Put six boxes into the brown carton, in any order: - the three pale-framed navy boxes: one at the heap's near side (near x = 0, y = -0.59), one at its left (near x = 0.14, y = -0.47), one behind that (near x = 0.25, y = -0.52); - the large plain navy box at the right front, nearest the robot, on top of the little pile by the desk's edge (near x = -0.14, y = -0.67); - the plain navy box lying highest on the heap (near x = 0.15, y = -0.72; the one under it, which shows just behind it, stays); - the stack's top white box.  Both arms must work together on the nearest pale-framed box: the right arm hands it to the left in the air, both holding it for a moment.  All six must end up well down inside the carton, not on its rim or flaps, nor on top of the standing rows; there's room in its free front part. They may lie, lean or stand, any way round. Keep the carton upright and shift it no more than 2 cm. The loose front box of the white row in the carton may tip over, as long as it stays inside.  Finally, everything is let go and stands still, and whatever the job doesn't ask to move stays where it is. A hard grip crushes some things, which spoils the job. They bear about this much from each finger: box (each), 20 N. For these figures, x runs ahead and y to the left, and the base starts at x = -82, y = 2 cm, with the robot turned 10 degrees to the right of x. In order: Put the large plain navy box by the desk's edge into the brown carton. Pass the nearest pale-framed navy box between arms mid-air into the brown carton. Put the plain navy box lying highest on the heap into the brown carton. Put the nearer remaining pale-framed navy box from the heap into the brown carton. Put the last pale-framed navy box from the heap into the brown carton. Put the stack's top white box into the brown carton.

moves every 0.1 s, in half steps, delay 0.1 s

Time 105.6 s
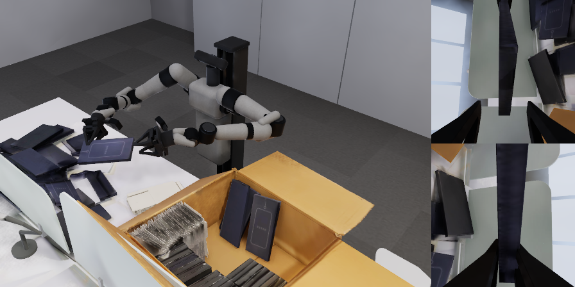C535 R381746598489534407473409469014e402764726 L428737581405530493527592527045e556735618

R510496496 L480508497
R510496496 L483506497
R509496497 L483506497
R506498497 L485508495
L485508495
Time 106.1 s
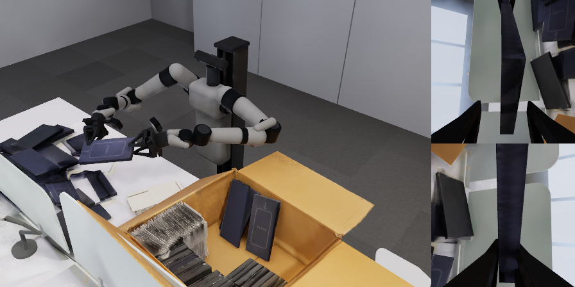C535 R382746597491534406473409469014e402764725 L424738581405529493526593527045e552740615

L484508498
L490508498
L494506497
L499506496
L499504496
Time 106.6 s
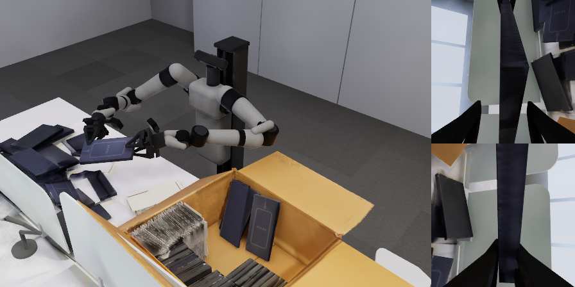C535 R382746597491534406473409470014e402764725 L421738581404529493526593527045e550742614

L500504497
L500504497
L500504497
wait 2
L500504500500500500495
L500506500500500500495
L501506501500500500492
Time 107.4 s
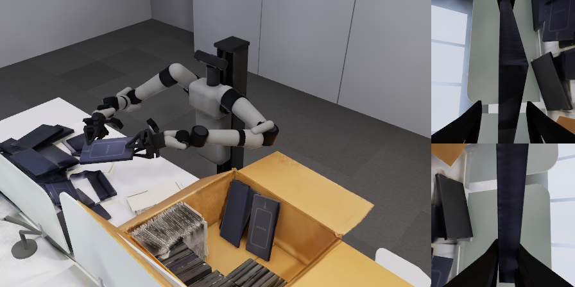C535 R382746597491534406473409469014e402764725 L421739581405529493526593527042e550742614

L501504501500500500492
L500504500500500500492
L500502500501500501492
L500502500500500503492
L500502500500500500492
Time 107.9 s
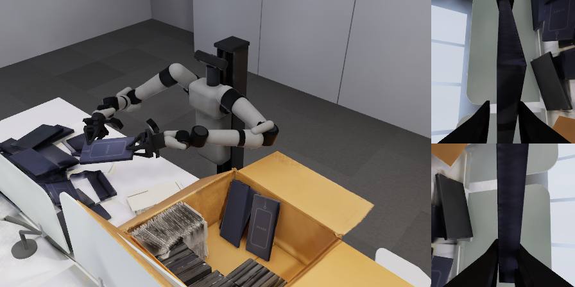C535 R382746597491534406473409469014e402764725 L421739581405529493527593527026e550742614

L500500500500500500492
L500502500500500500492
L500502500500500500493
L500502500500500500495
R501502501499500499540
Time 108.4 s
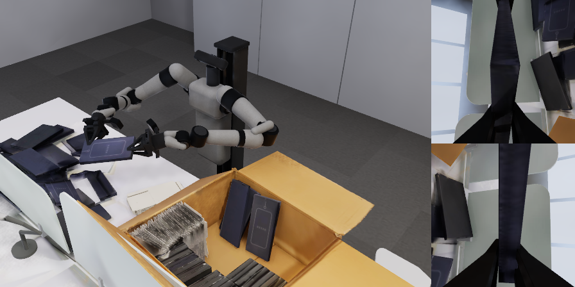C535 R382746597491534406473409470014e402764725 L421739581405529493527593527014e550742614

R500502503499500499540
R500498514500500500534 L500500500
R499492525500500500515 L503500500
R495496541501504501505 L510498496
R480498552501510501500 L520494492
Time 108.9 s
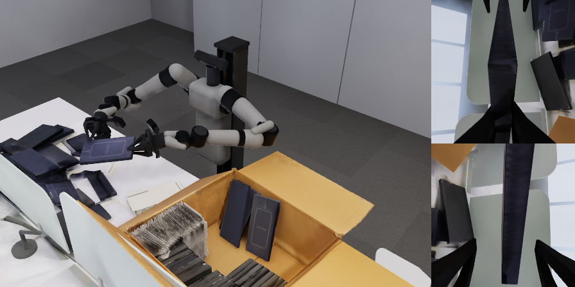C535 R385745599493534406474409469058e402764727 L421739580405530493527593527013e550741614

R468514553506516503500 L536486488
R458530549507520504500 L550478483
R448546541507524504500 L560474476
R447552537506526506500 L564474474
R451558533507528507500 L566476473
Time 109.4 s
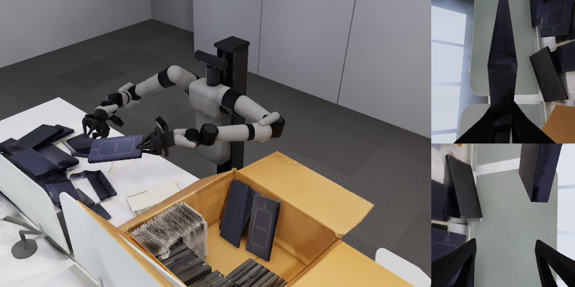C535 R377750610480537409472409469058e401764737 L432735577405530494527592527013e557734618

R457560530507526507500 L566476473
R463566527507524504500 L564476474
R460566530508526506500 L566474473
R464564529508526506500 L567476475
R464562526507526507500 L567476475
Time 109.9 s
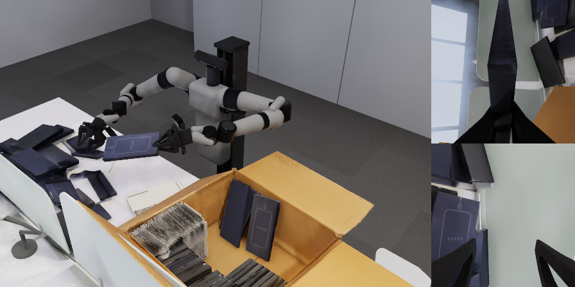C535 R367764616459541419470410470058e402767740 L448728571405530493527593526013e564723626

R464562526506526506500 L566478476
R466566525506526506500 L566478476
R461568523506528506500 L567480477500498497500
R466568519506526506500 L566482479500496494500
R467566518506524506500 L567480480500494489500
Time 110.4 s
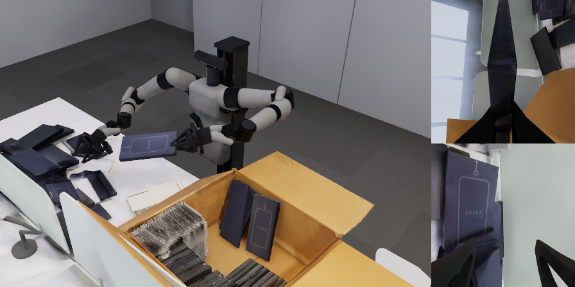C535 R359780622440543432468410471058e404770739 L464724565405530492527592528013e566715632

R466566516506524506500 L568480479500492486500
R467566512504520504500 L568480479500490483500
R469566508503514503500 L567482480500490480500
R469568505501510501500 L568484482500488480500
R470572501501506501500 L570484480500488480500
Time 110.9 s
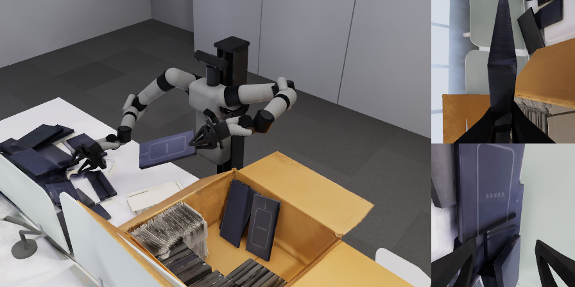C535 R350795625428543445467410473058e406776734 L481720559411544485538587532013e568708638

R483544500 L570486480500488480500
R494514500 L568488479500488480500
R494492500 L568490482502490479500
R494490500 L570494480502490479500
R494490500 L567494480500488480500
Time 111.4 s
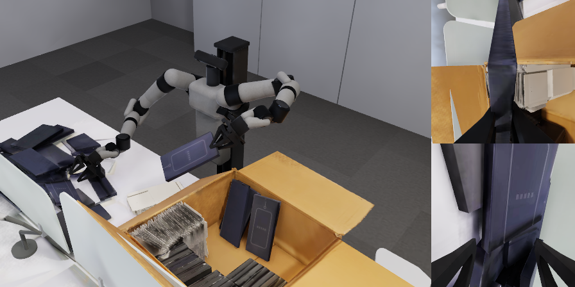C535 R349805625428545447465411471058e408780732 L499718554423560478550578539013e568705642

R494490500 L567498480500488480500
R496494501 L568502479502488479500
L568508476502488479500
L567514477502488479500
L567518477502488479500
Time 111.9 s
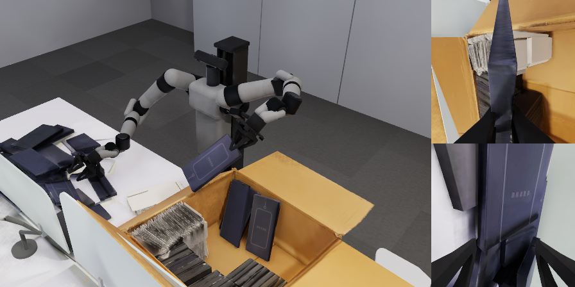C535 R348804625428544447466410472058e408780732 L516717548438572471558568545013e567704642

L566524479502490479500
L564528477502490476500
L558538477502488476500
L554542479502488479500
L551548478502488479500
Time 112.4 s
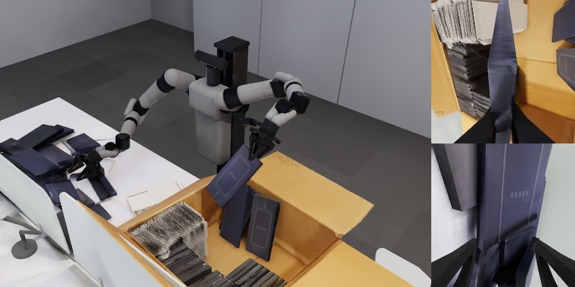C535 R348804625428543446466410472058e408780732 L531724542456583467565555553013e566704640

L549550478502488479500
L539558480502488479500
L533562482502488479500
L524566485502488479500
L520570486503488480500
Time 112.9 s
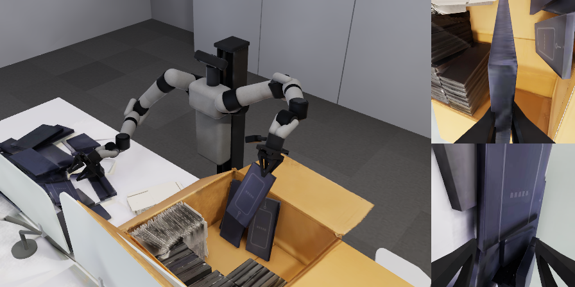C535 R348804625428543446466410472058e408780732 L541737537476590464568542560013e565704639

L513570488503488480500
L509570489502490482500
L503572492500492486500
L502570493500494489500
L499542496502498493500
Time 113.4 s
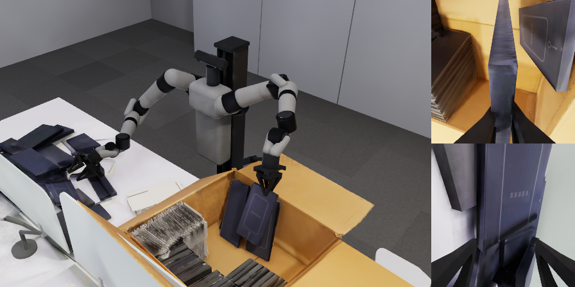C535 R348804625428543446466410472058e408780732 L544755534493593465567530567013e563704638

L497534497
L497540494
L493540496499498499500
L494530497
L494526500e507514496
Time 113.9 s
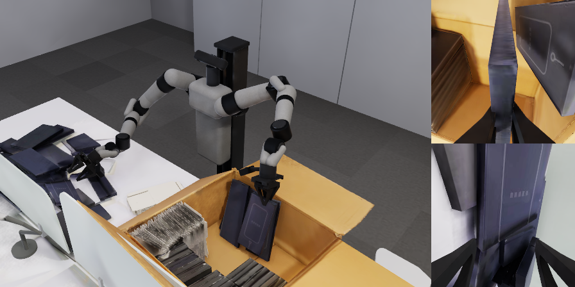C535 R348804625428543446466410472058e408780732 L543763534497594465567528568013e563705637

L497522497
L493520498
L492516497
L494516497
L496518498
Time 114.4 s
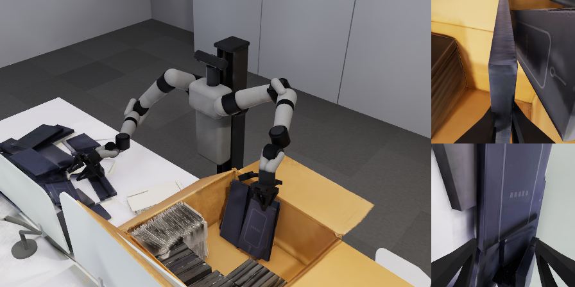C535 R348804625428543446466410472058e408780732 L543769534497594466567527569013e563707636

L494518497
L494514497
L496512498
L497506500
hold
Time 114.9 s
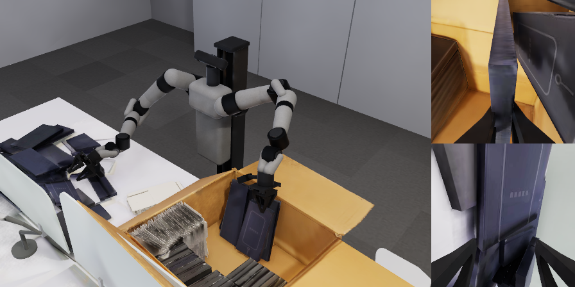C535 R348804625428543446466410472058e408780732 L542771533497594465567528569013e563708635

hold
hold
hold
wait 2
R487516495497516497500 L500502500500500500518
R475530494496532496500 L500502500500500500518
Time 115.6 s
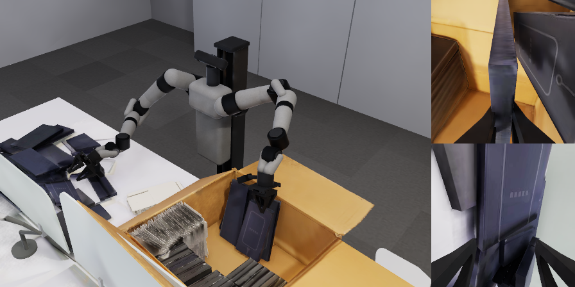C535 R348804625427543447466410473058e408781731 L542771533497594465567528569016e563708635

R472538491494534494500 L500500500500500500511
R478530485494526497500 L501498501
R475518485496516499500 L506482503
R473510487499506499500 L508470506
R478506488 L508454509500502503500
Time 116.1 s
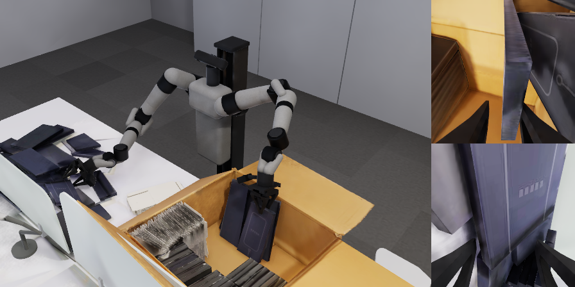C535 R340810623418543462460410484058e412785718 L542770533497594465567528568029e563708635

R483506491500500503500 L507438510
R496498493498498513500 L496434510498504507500
R503490497497498520500 L483438511500508511500
R508484500499496525500 L471440511500510517500
R513486502501496527500 L463438511498512521500
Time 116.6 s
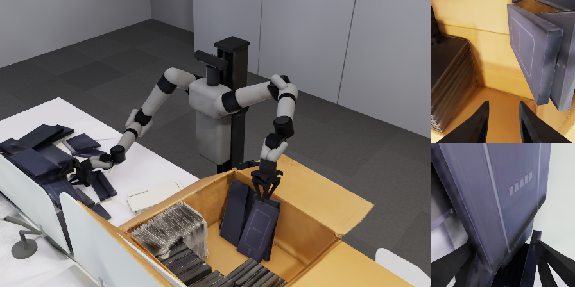C535 R337806622414533461471405486058e413785716 L541757535489593465568532566029e564705638

R513480496509494530495 L459444512498514521500
R510484499518494530495 L457444510498514521500
R506484500521494530492 L457442510498514521500
R498474504519498532492 L459442512500512520500
R498480504519500532492 L459444512498512518500
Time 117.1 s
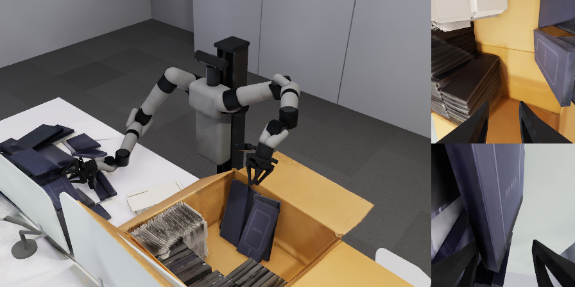C535 R340800620410513458497403476050e412784717 L531742537469589465567546559029e565706639

R500486500519500532492 L459444512497514520500
R493492501515502530492 L460444511498514521500
R490492501509502527492 L463446511500514520500
R499498499504500516492 L474468508500510511500
R503502497501500507492 L490490504
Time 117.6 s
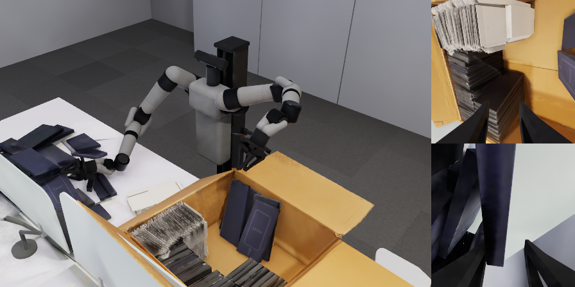C535 R338796620409496459521409464035e412781715 L521729539451581468563558551029e566708637

R503504497500500503492
R503506500501500501492
R501506501500500500492
R500506503500500500492
R501506501500500500492
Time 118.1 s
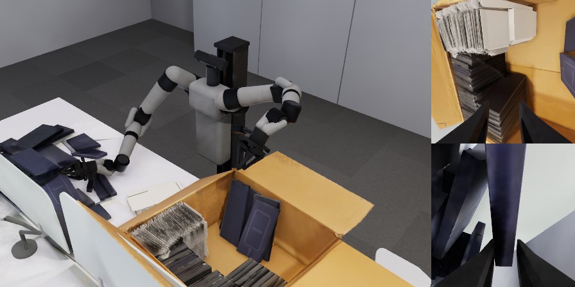C535 R339796620410494458523410464020e412781714 L521728540450581468563559551029e566708636

R500504500500500500493
R499504501500502500495
R500502500500502500495
R501498499500500500495
R506484500500500500506
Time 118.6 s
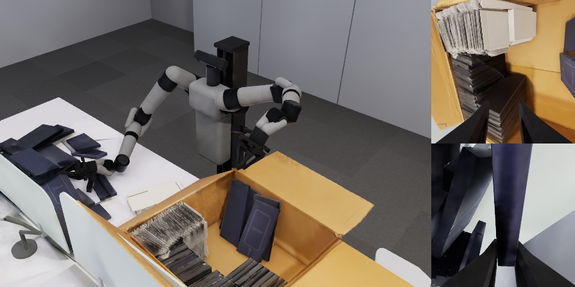C535 R339796620409493459523410464016e412781714 L520728540450581469564559550029e566708636

R506472503
R503470503
R498472507
R503478506
R506476503
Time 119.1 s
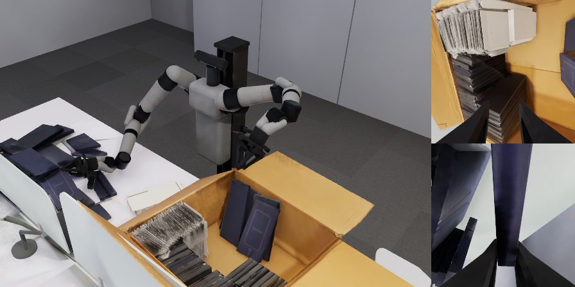C535 R341791620409494458523409464016e411779716 L520728540450581469564559550029e566708636

R501476504
R501480504
R501482504
R503480503
R503480503
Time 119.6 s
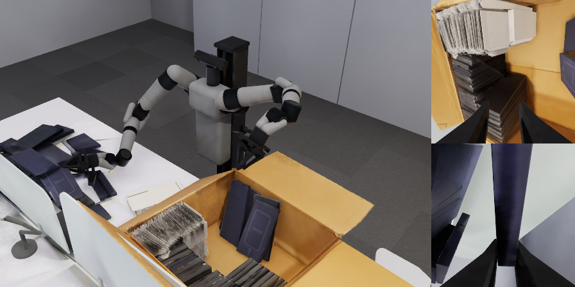C535 R342787621409494458523409464016e409777717 L520728540450581469564559550029e566708636

R501488501
R500494503
hold
hold
hold
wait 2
